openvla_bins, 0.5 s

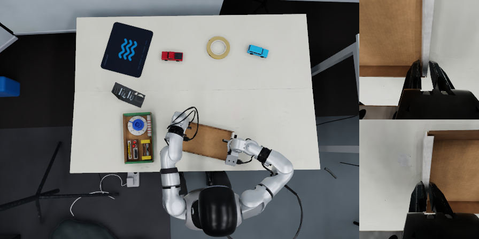R 245 128 1193, 2 12 99, -98 -22 4, 9. L 10 23 1207, 2 10 99, -97 -22 4, 18. Camera 1222, 0 -11 -99

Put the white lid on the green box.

128 128 128 128 128 128 0 129 128 126 127 128 128 181
